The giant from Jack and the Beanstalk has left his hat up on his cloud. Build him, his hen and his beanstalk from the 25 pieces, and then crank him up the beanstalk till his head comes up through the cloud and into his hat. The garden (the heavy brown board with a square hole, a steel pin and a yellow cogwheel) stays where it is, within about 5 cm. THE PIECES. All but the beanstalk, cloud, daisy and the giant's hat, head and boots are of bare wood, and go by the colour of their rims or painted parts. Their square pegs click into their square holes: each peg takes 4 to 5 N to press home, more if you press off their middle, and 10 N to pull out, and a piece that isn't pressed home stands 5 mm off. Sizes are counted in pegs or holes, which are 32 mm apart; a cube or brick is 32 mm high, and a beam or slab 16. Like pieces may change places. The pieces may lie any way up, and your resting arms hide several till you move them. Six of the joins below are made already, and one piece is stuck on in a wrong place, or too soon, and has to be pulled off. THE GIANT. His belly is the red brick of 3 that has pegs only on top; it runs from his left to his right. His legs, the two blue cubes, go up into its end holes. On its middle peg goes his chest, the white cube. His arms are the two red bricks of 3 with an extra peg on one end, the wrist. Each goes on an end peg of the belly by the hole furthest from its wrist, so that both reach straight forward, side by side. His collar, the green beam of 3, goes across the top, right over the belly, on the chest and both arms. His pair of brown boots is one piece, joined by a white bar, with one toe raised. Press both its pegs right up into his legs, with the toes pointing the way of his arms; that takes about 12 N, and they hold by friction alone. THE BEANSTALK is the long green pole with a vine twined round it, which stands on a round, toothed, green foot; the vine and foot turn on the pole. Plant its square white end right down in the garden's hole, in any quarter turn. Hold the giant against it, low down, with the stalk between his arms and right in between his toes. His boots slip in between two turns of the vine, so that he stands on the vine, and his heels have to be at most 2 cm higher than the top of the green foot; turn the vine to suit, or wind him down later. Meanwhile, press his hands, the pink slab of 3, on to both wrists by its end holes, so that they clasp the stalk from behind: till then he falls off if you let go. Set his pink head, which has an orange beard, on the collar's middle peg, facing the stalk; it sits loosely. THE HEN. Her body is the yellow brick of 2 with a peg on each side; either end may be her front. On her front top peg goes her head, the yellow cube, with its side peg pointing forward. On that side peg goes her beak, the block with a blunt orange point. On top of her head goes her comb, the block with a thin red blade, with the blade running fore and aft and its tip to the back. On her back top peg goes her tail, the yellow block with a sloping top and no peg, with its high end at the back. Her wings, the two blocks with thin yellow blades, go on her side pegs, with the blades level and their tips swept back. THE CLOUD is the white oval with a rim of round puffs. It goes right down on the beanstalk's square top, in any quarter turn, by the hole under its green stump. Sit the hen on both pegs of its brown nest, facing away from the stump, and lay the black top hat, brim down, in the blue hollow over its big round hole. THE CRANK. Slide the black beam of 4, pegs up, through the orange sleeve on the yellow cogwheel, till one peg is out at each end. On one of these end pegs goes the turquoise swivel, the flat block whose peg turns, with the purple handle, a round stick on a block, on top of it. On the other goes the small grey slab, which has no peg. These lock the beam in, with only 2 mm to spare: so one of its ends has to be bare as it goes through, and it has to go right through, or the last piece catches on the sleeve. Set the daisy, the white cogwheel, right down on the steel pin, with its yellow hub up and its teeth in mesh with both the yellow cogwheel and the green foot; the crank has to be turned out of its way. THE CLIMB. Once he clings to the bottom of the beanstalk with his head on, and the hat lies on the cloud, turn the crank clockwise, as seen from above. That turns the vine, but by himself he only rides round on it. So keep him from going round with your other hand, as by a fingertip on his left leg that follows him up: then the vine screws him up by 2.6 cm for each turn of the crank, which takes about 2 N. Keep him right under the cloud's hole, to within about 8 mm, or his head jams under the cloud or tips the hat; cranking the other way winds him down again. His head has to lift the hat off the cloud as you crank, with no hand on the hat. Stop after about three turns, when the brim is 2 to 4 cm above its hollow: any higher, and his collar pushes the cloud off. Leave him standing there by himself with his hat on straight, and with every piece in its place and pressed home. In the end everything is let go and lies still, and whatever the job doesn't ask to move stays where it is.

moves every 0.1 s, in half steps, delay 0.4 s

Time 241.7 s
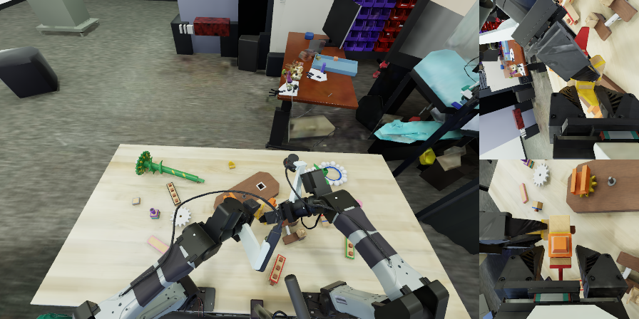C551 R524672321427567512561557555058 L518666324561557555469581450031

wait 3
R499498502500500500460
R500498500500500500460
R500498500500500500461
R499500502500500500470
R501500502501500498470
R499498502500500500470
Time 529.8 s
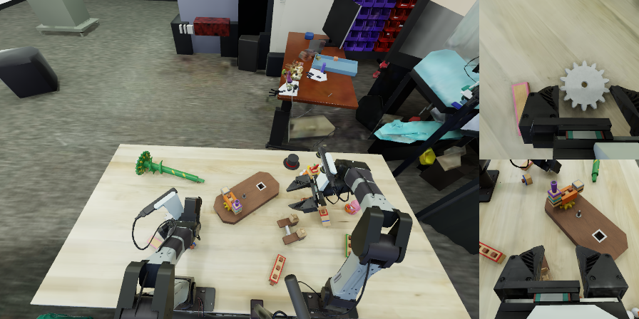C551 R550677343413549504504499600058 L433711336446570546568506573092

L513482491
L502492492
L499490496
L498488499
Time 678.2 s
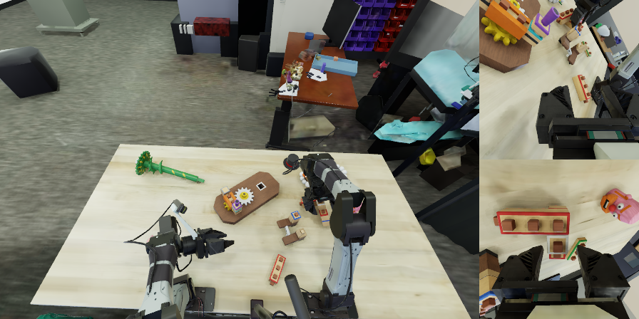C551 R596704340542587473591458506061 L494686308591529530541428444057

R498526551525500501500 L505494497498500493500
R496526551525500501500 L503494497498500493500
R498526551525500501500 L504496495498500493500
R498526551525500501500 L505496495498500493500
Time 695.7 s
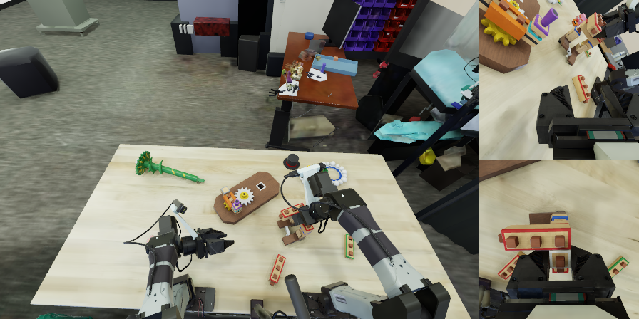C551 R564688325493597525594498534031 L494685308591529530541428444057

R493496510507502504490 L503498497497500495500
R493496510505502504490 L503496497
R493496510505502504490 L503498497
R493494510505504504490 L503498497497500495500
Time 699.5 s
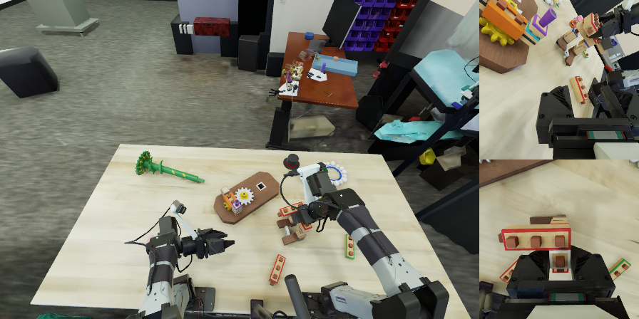C551 R563688327492596526594499533031 L494685308592526530539427444057

R501500496
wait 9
R501500498
hold
hold
hold
hold
hold
hold
hold
R501502498
hold
hold
hold
hold
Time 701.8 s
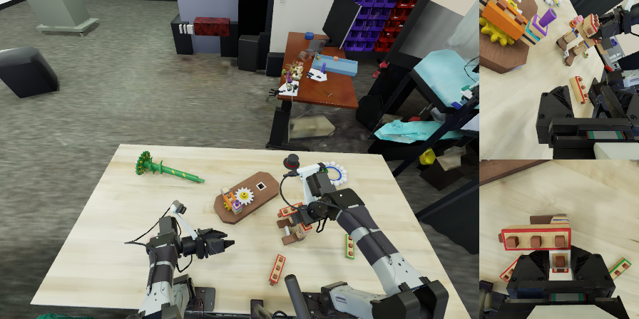C551 R563689326492596525594499533031 L494685308592526530539427444057

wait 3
R500500500500498500490
R499502502
R499504502498498499490
R499506502
R499508502496498499490
R498510501
R498512501494498498490
R498512501494498498490
R499514502492498498490
R499514502494498498490
R499514502494498498490
R499514502494498498490
R499514502494498498490
R499514502494498498490
R500512500492498498490
R501512498492500498490
R501512498492500498490
R501512496492500498490
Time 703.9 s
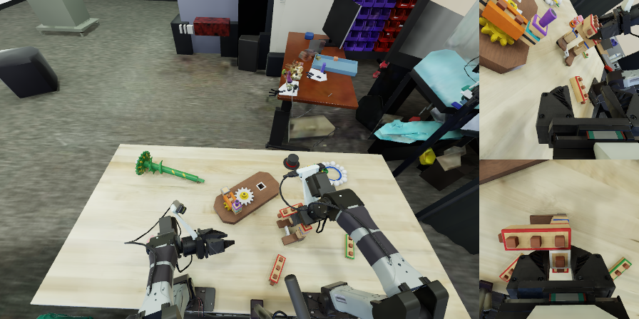C551 R563689326492596525594499533031 L494685308592526530539427444057

R501512496492498498490
R502512494492498498490
R502512492492498498490
R502512492492500498490
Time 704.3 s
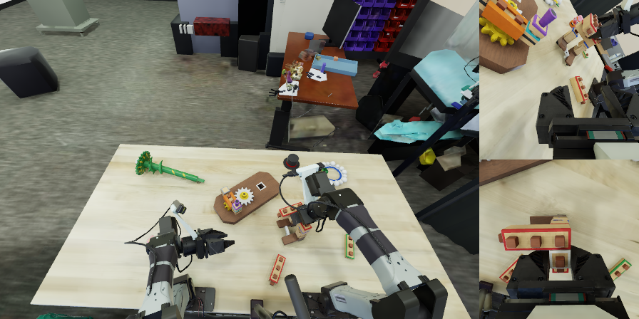C551 R563689327492596525594499533031 L494685308592526530539427444057

R501500496496500499490
R500486500500500500490
R500482500
R501480498
R499478502
R498478508504500501490
R500482506506502502490
R501486502506502502490
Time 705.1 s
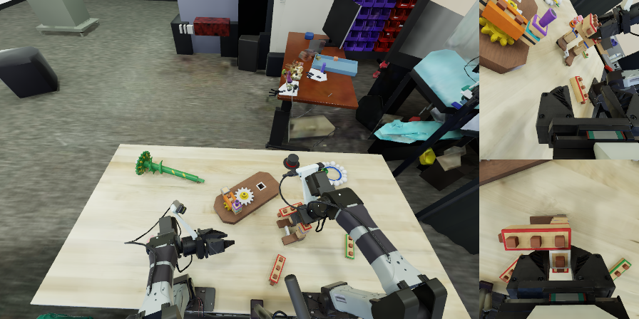C551 R563689326492597525594499533031 L494685308592526530539427444057

R502488501506504502490
R502488499504504501490
R502488499506504502490
R502488499
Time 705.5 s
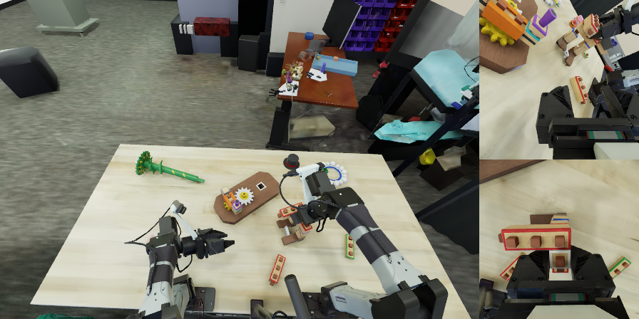C551 R563688326493597524594499533031 L494685308592526530539427444057

R502488499
R502488501
R502488501
R501490502
R501494502
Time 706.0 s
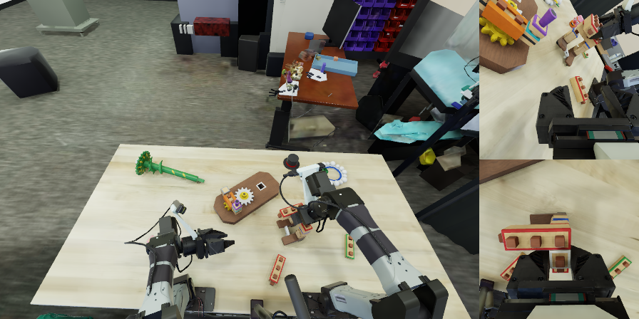C551 R563688326493597524595499532031 L494685308592526530539427444057

hold
hold
hold
R501502502
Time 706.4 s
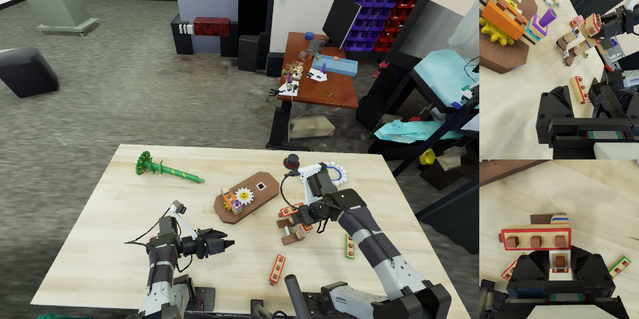C551 R563687326492596526595499532031 L494685308592526530539427444057

R502504501
R500506500
R499506502500502500490
hold
R499500504
R499500504
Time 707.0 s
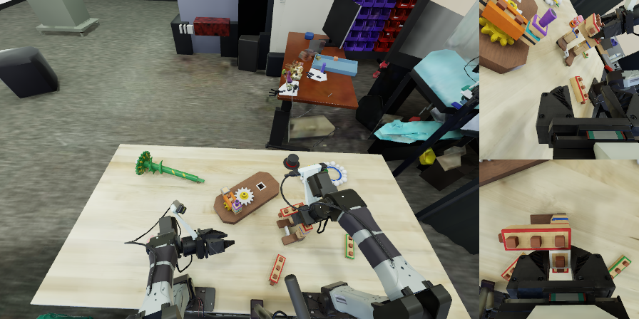C551 R563687325492596526595499532031 L494685308592526530539427444057

hold
hold
hold
hold
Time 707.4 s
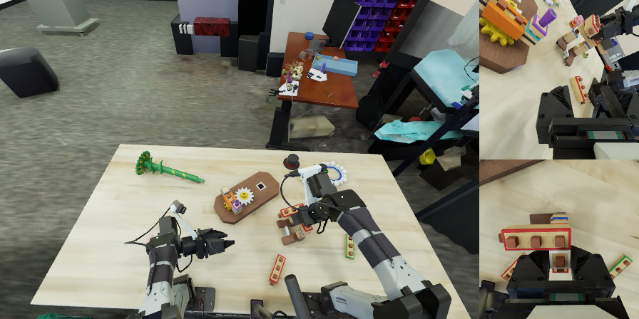C551 R563688325493596526595499531031 L494685308592526530539427444057

hold
hold
hold
hold
hold
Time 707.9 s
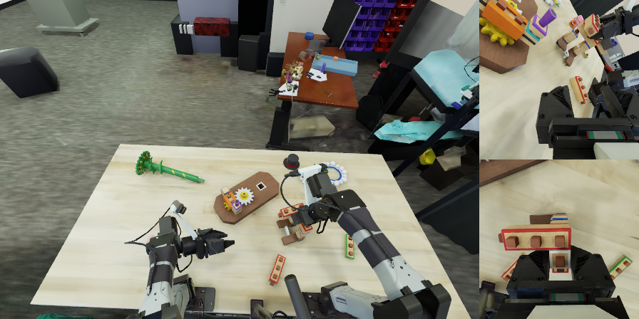C551 R563688326493596526595499531031 L494685308592526530539427444057

R500502500
R500504500499500498490
R500506500
R500506500496500499490
R499508502
R499510502
R499512502494500498490
R499514502492500498490
R499516502492500498490
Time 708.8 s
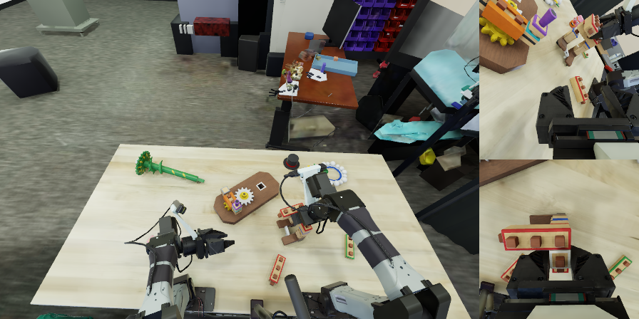C551 R563688326493596526595498531031 L494685308592526530539427444057

R499516502492500498490
R500512500492500498490
R498512499492500500490
R498510499494500500490
R498506499
R498506499
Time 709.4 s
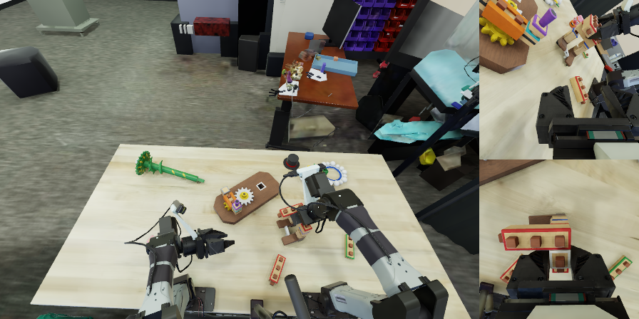C551 R563689326494597525595498531031 L494685308592526530539427444057

R499506498
R498506499
R498506499
R498506499
R498506499
R499506498
R498506499
R499506498
R499504498
R499504498
R499504498
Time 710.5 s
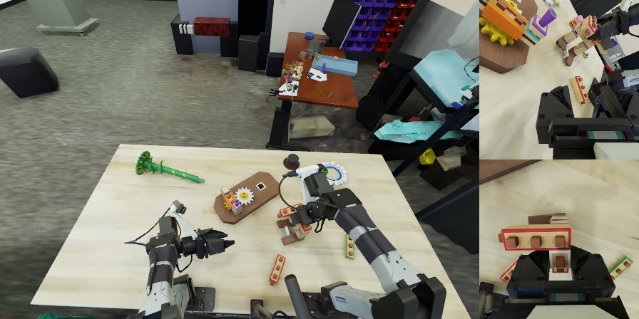C551 R563690326494597524595498531031 L494685308592526530539427444057

R499504498
R499504498
R499504498
R499502498
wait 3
R499502496
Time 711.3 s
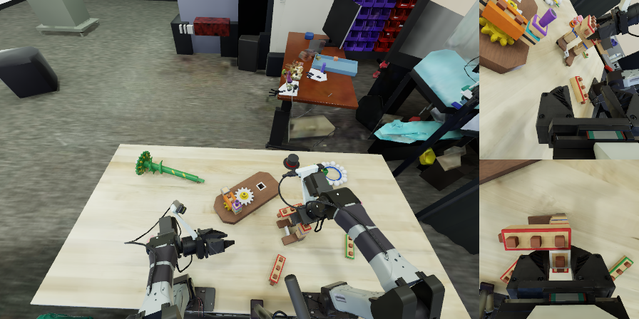C551 R563690326494597523595499531031 L494685308592526530539427444057

R499502496
R499502496
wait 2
R501516488
R504530478
R508538465490500497490
R512544451483500495490
R513544446475500493490
R515550438471500492490
R516550436469500491490
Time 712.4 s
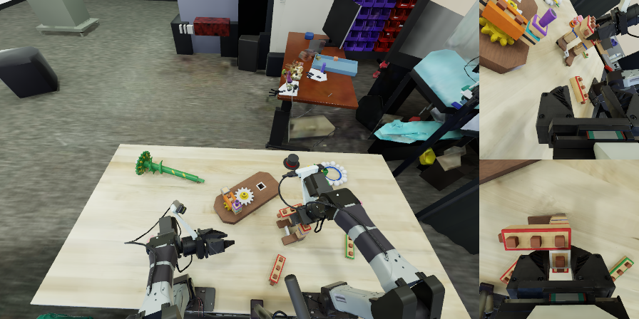C551 R563691326494597524595499530031 L494685308592526530539427444057

R517554430467500491490
R519558424463500490490
R521560419461500489490
R521562417460500489490
R522566413458500488490
R524570407454500487490
R525572403452500487490
R525572403452500487490
R525568405454500487490
R525568405454500487490
R525568405454500487490
R525568405454500487490
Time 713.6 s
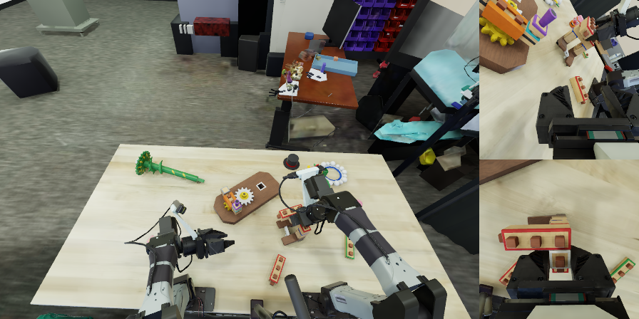C551 R563692326493597525595499530031 L494685308592526530539427444057

R525568405454500487490
R525568405454500487490
R525568405454500487490
R525568405454500487490
R525568405454500487490
R512536449475500493490
R502504494496500499490
R502504494
R502508492
R503508488494500498515
R503508488494500498515
R504508485492500498526
R506504487495500496514
R508498479495500496507
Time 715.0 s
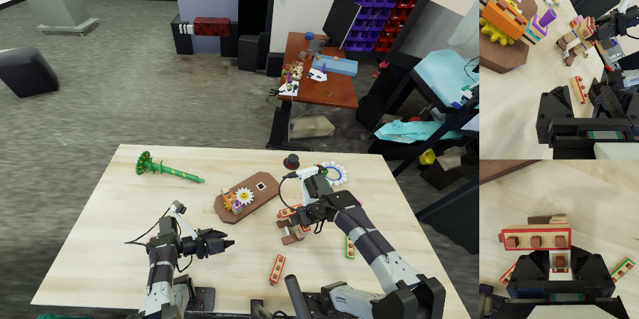C551 R563692326493597525595499530031 L494685308592526530539427444057

R510496472491500495500
R511476468493502496500
R511456468493504496500
R506432471500512500500
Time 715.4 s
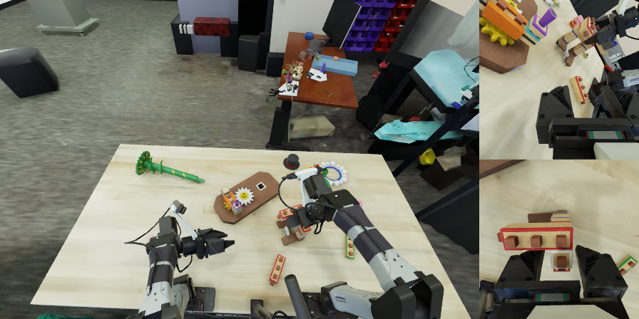C551 R563693324493598520595500531057 L494685308592526530539427444057

R502418471504520501500
R491432442501532504500
R483448412496542505500
R480470386493552509500
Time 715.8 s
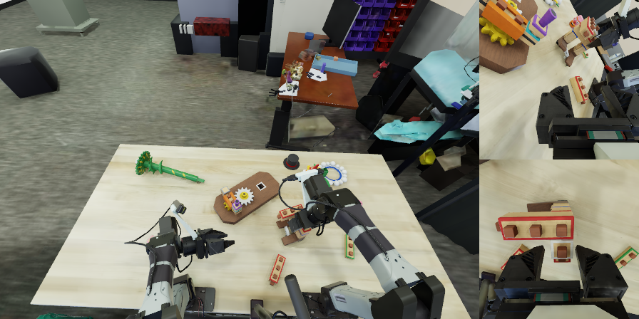C551 R564691320495599515595500530057 L494685308592526530539427444057

R478486378493562510500
R467512395494568515500
R454530419493572517500
R437558451487576511500
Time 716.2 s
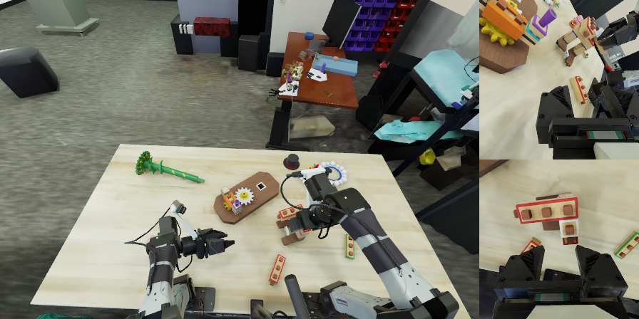C551 R560681313493598516598504519057 L494685308592526530539427444057

R422578474484576506500
R425594479481570495500
R434602475482564489500
R458580480489550487505
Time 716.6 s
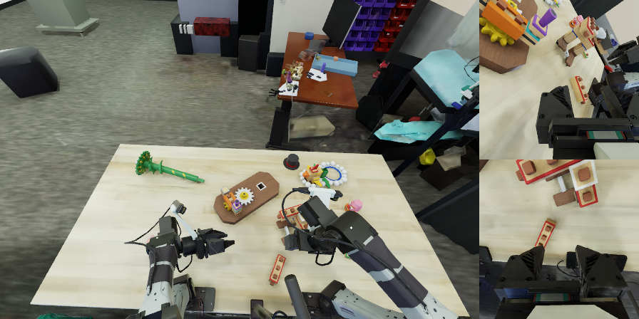C551 R553683295490599513599511495057 L494685308592526530539427444057

R476558483495538488505
R488528497502526494500
R499514502505516497500
R507506504505510497500
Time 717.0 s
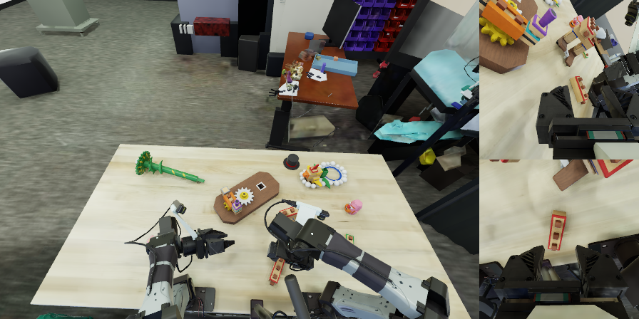C551 R542698288498600501595502468058 L494685308592526530539427444057

R510504503505506497500
R512504501504504495500
R512504501504504495500
R512504501504502495500
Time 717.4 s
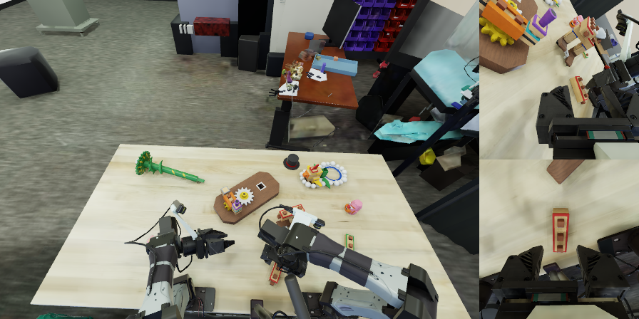C551 R538703287500600498590499457061 L494685308592526530539427444057

R512504501
R512504501
R512504501
R512504501
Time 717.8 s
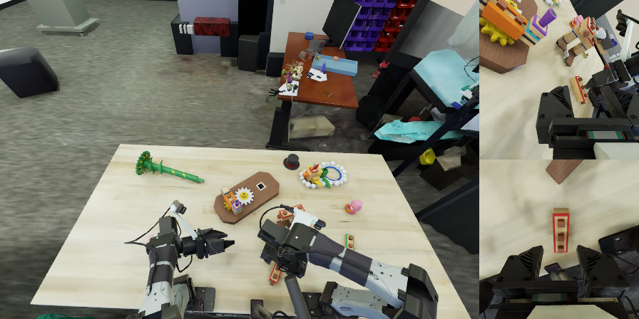C551 R538703287500600498590499455061 L494685308592526530539427444057

R512504501
R512502503
R509500505
R507498504
R506498502
R506498502
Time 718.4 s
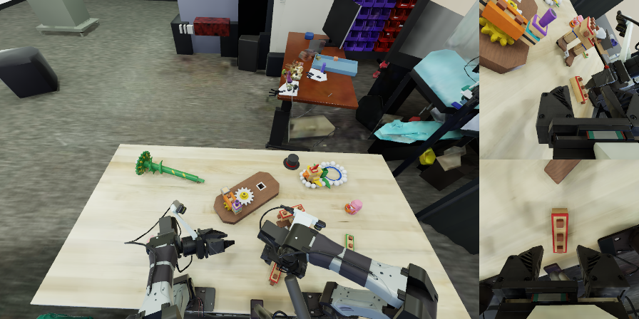C551 R539704286501600498589498455061 L494685308592526530539427444057

R504498501
R504498501
R504498501
R506498502
R506498502
R504498501
R504498499
R504498499
R504506501502500501500
R505514504504500501500
R495526511507502506500
R484528518509502511500
R475524524511502513500
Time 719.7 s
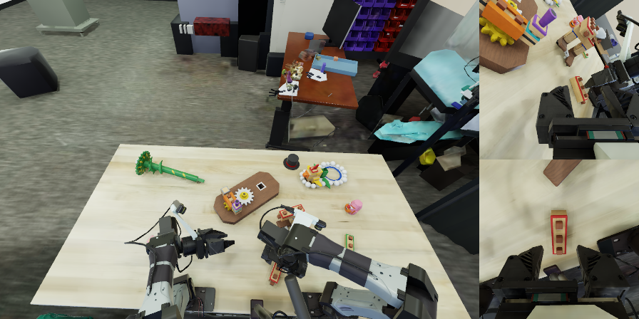C551 R539704287502600499589498455062 L494685308592526530539427444057

R480518521509502511500
R485514517506500508500
R493516510
R498516506502500501500
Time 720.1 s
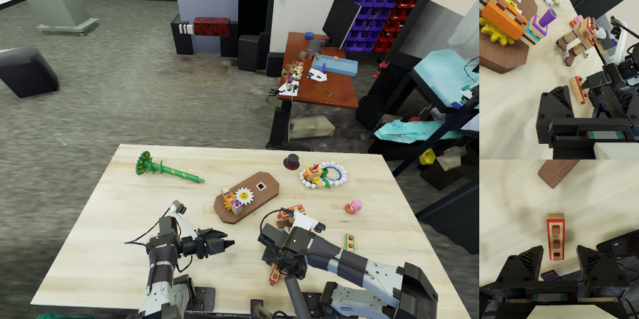C551 R540709286503600499589497455062 L494685308592526530539427444057

R498512506
R501512504
R503514503501500498500
R506514502
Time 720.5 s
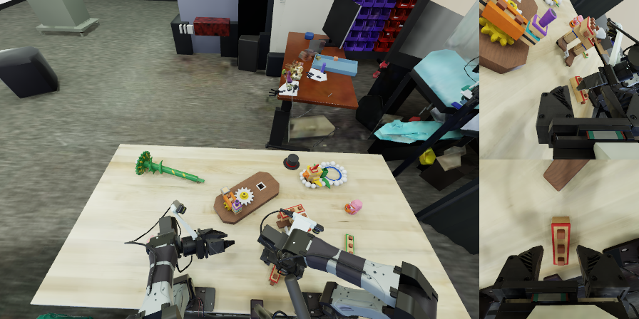C551 R539711287500600501589500455062 L494685308592526530539427444057

R503508503
R500504506
R498502506
R498502506
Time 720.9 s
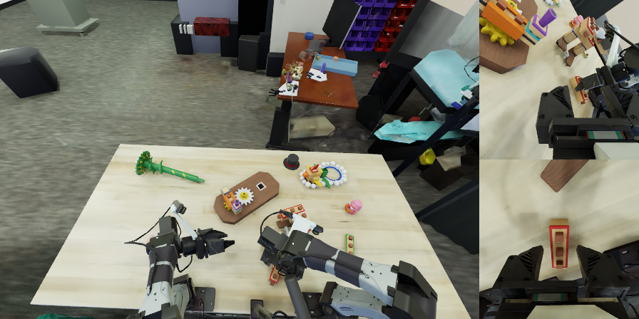C551 R539713287501600501589500455062 L494685308592526530539427444057

R498502506
R500502506
R501502504
R501502504
R501502504
R500502506
R500502506
R499502504
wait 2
R501500504500500500460
R501502504500500500460
